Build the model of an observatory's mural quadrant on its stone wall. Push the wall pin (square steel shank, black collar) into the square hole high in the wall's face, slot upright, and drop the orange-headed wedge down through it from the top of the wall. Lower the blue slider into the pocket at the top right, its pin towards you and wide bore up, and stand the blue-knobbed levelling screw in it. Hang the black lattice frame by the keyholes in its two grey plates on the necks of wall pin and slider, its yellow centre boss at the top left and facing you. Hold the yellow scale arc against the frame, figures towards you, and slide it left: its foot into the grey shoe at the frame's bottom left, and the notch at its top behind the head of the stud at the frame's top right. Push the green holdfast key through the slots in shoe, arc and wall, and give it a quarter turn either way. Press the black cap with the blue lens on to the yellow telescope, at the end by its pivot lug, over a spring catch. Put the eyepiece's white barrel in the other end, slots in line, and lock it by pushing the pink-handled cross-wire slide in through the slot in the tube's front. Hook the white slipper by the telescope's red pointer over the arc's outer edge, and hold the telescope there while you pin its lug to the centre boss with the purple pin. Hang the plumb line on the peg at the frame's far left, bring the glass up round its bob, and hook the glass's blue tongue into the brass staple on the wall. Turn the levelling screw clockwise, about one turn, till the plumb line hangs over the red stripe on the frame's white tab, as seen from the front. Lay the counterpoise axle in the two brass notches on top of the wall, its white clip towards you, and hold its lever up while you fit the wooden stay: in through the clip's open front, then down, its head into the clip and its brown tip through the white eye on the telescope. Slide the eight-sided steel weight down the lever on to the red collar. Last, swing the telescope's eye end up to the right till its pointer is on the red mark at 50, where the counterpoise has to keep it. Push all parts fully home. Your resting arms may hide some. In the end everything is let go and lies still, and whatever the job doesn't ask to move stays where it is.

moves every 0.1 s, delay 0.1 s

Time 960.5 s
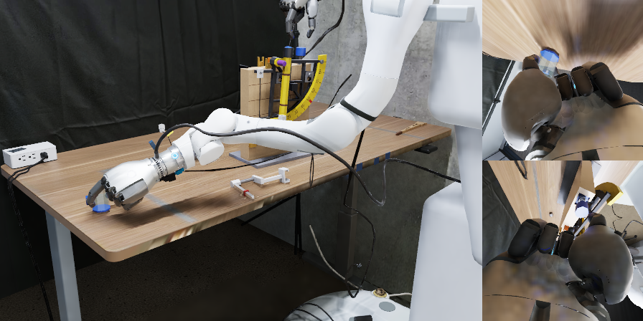C519 R547533644501600500596499529043e645493653 L417616521449578536452509413037e555570506

L523480514500509500490
L521493509499506499490
L522499510499507499490
L528501516500510498490
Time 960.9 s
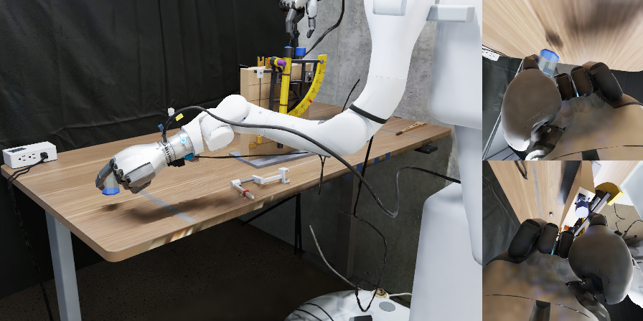C519 R547533644501600500596499529043e645493653 L424610527453578542444510418037e561572501

L533502517499511498490
L522502509499507499490
L522503511499507499490
L528503515499509499490
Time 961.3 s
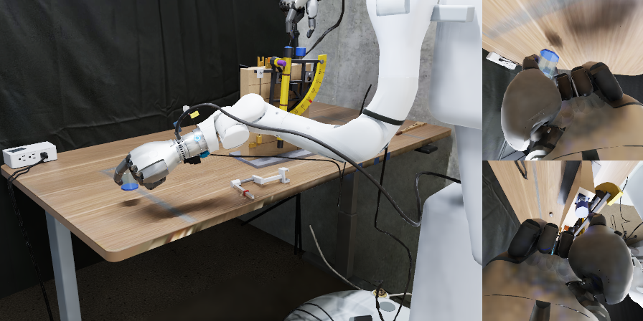C519 R547533644501600500596499529043e645493653 L434610532460579547435511425037e567573494

L533503519499511499490
L523504511499507499490
L522504511499507499490
L527503516499509499490
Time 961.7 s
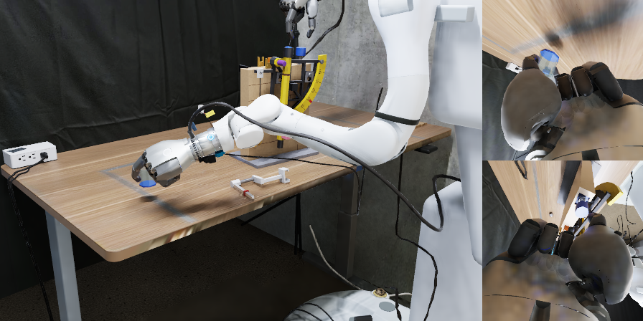C519 R547533644501600500596499529043e645493653 L446610540467580551425511435037e574573488

L532504520499511499490
L523504512499507499490
L523503511499507499490
L527502516499509499490
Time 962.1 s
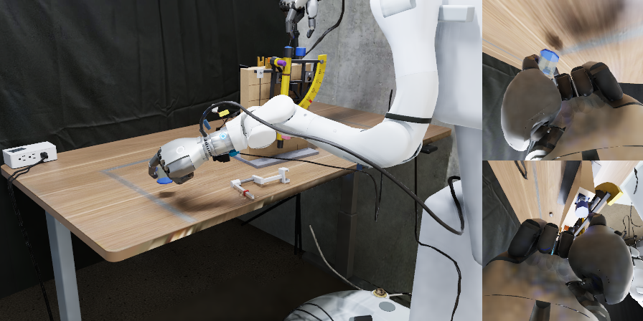C519 R547533644501600500596499529043e645493653 L456611546474580554418512443037e579572482

L532504520499511499490
L523504512499508499490
L523503511499508499490
L527501515499509500490
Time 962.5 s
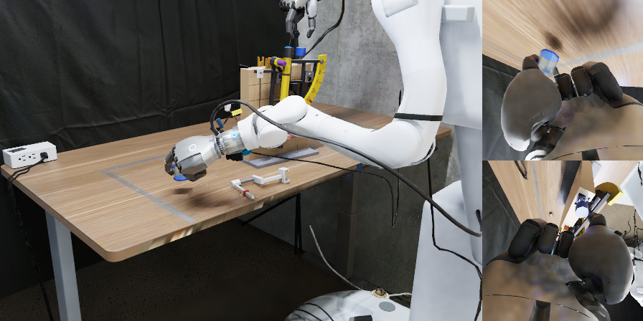C519 R547533644501600500596499529043e645493653 L465611553481581556412512454037e582571477

L533502520499511499490
L523503513499508499490
L522501512499508499490
L527500515499509499490
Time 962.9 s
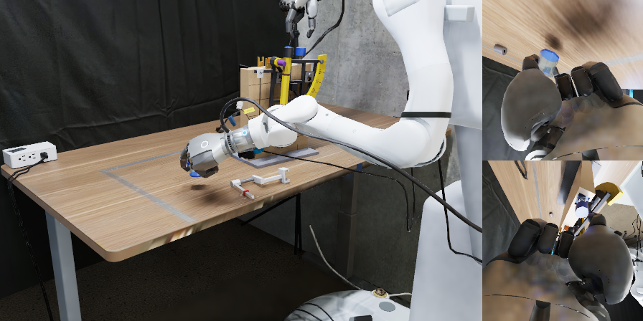C519 R547533644501600500596499529043e645493653 L474611558488581557408512463037e584570473

L533501520499511499490
L523502513499508499490
L523502512499508499490
L527500515499509499490e505496492
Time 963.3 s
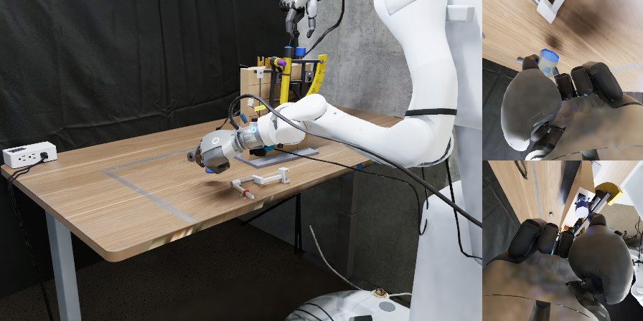C519 R547533644501600500596499529043e645493653 L485611565497582557404513476037e585568469

L533501520499511499490e505496491
L523502513500508499490
L523503513499508499490
L527504516499509499490
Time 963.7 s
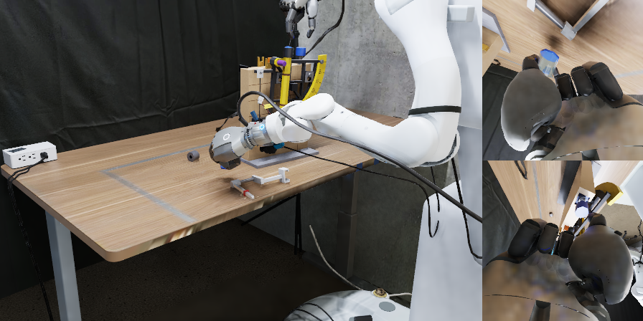C519 R547533644501600500596499529043e645493653 L495611572505582557402514488037e586567466

L533503521499511498490
L522503513499507498490
L521504513499507499490
L526506517499509499490
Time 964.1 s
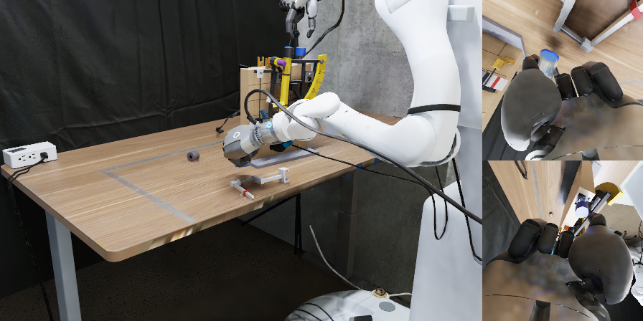C519 R547533644501600500596499529043e645493653 L503612577511582555401515497037e585566465

L530507521499510498490
L521505514499507499490
L516504512500505499490
L515505511500505499490
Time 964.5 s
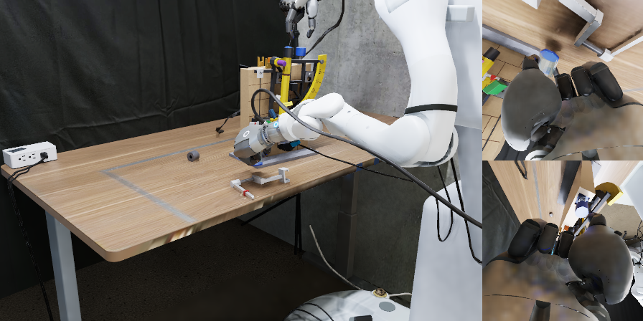C519 R547533644501600500596499529043e645493653 L513614584519582553402517508037e583566465

L515506511499505499490
L512505508499504499490
L510504507500503499490
L508503505500503500490
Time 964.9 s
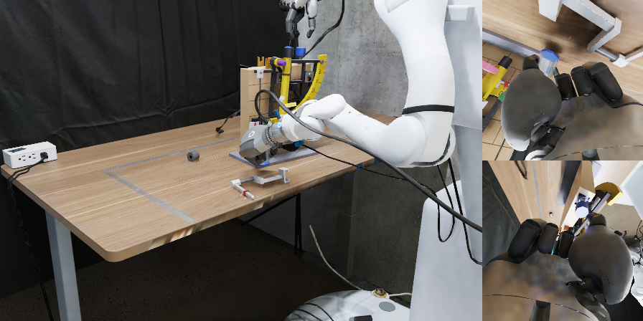C519 R547533644501600500596499529043e645493653 L518615588523582552403519513037e582567466

L507503505
L506503504499502499490
L506503504
L506503504500502500490
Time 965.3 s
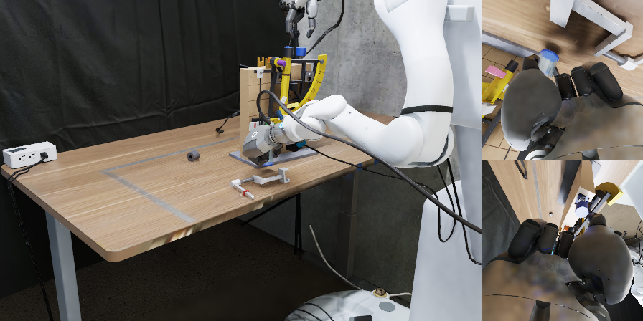C519 R547533644501600500596499529043e645493653 L520615589524582551403519515037e582567466

L504502503
L502502500
hold
hold
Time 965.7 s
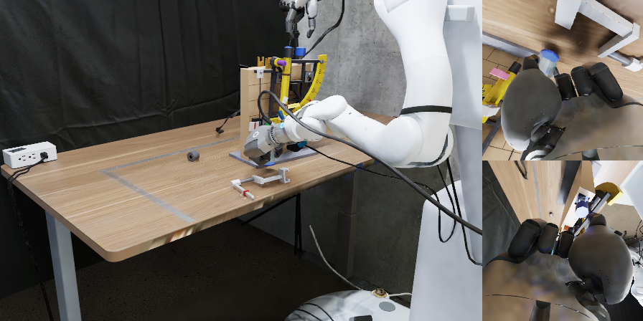C519 R547533644501600500596499529043e645493653 L521616590525582551403519516037e581567468

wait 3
L496501507499499500490
L492501516499497500490
L490498521500497501490
L491496521500498501490
L493493514
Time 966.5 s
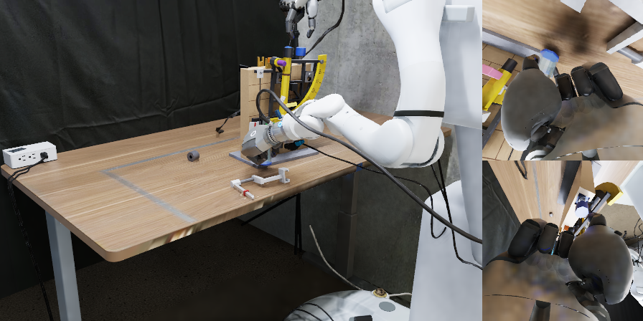C519 R547533644501600500596499529043e645493653 L517617596522584550402518512037e580569473

L495488510
L497486506
L498484504
L499484503507500505490
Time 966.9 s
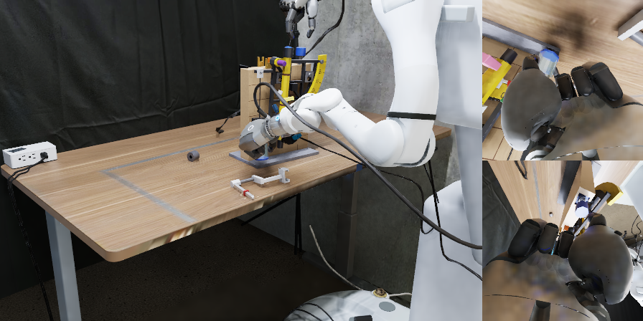C519 R547533644501600500596499529043e645493653 L516612598522584550402519512037e579570475

L499483502514500509490
L501494497509499505490
L499502495
L499502498
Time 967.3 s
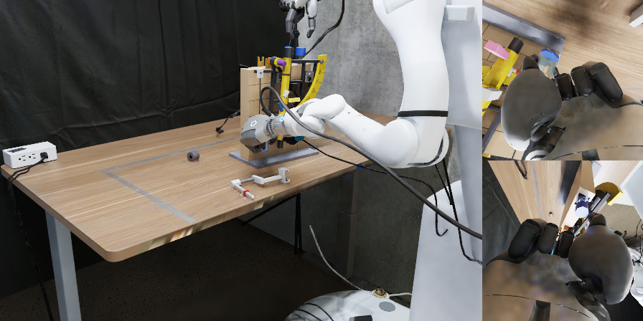C519 R547533644501600500596499529043e645493653 L516608599516578560401509514037e582569472

L498499499
L498499499
L498499499
hold
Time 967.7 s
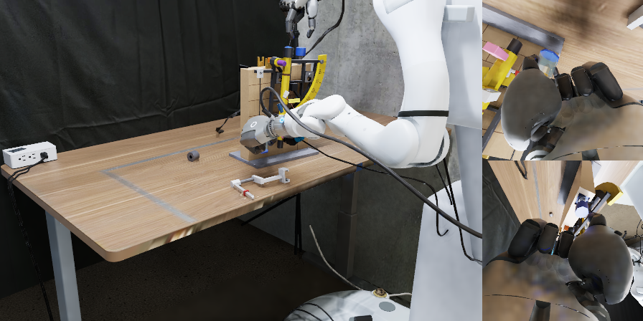C519 R547533644501600500596499529043e645493653 L516608598516578560401509513037e582569472

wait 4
L497500503500503500490
L494500507501505500490
L493499505501503501490
L495500501
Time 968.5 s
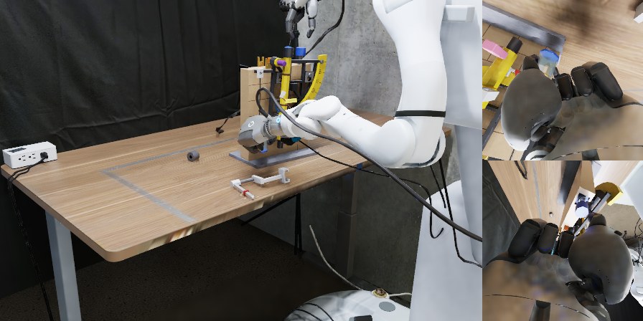C519 R547533644501600500596499529043e645493653 L515608600518578560402509517037e581569472

hold
L499502500
L500502501
L499503500
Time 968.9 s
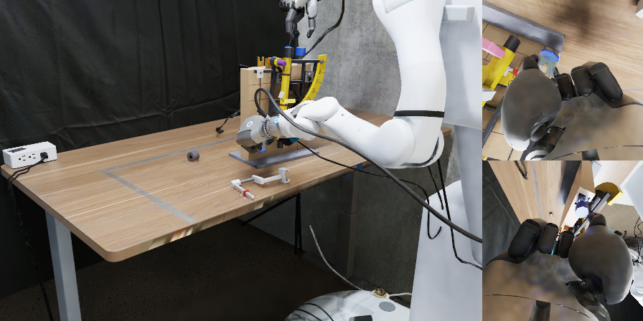C519 R547533644501600500596499529043e645493653 L515608600518578560402509517037e580569472

L499502500
L500503500
L500504501
L500504500
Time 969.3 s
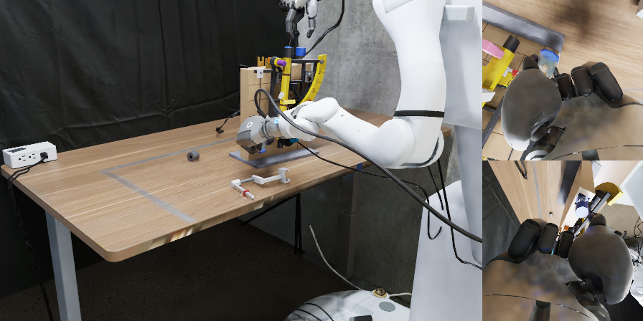C519 R547533644501600500596499529043e645493653 L514609600517578561402508518037e580569472

L500504500
L501506500
L501507500
L501508500
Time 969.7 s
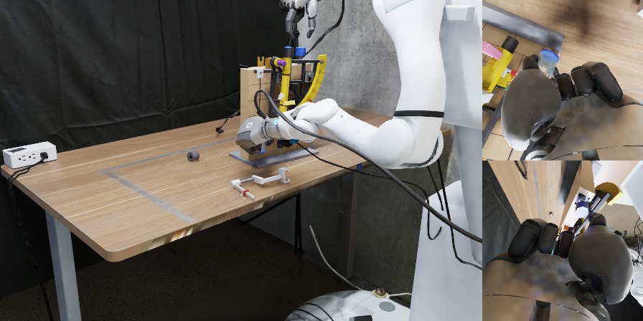C519 R547533644501600500596499529043e645493653 L514609600517577561402508518037e580569472

L500509500
L500508500
L500505500
L501503500
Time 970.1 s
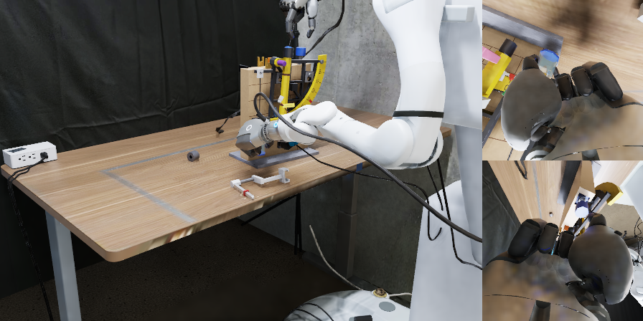C519 R547533644501600500596499529043e645493653 L514611601518578561402508518037e580569472

L501503500
L500502500
L500502500
hold
hold
